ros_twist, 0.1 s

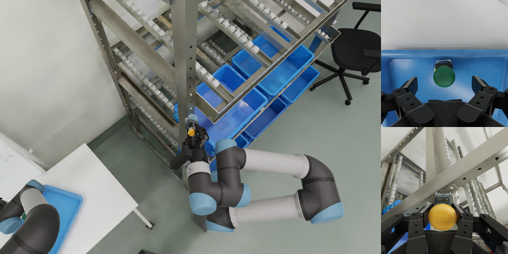R 155 -247 635, 75 -63 -20, -25 -55 79, 32. L 620 497 104, 0 0 -100, 48 -88 0, 85. Camera -139 68 1476, 32 -34 -88, -72 -69 0

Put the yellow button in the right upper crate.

right_twist: {linear: {x: -0.222, y: -0.250, z: 0.088}, angular: {x: -0.32, y: -0.75, z: -0.20}}
right_gripper: {position: 0.000}
left_twist: {linear: {x: 0.000, y: 0.000, z: 0.000}, angular: {x: 0.00, y: 0.00, z: 0.00}}
left_gripper: {position: 0.085}
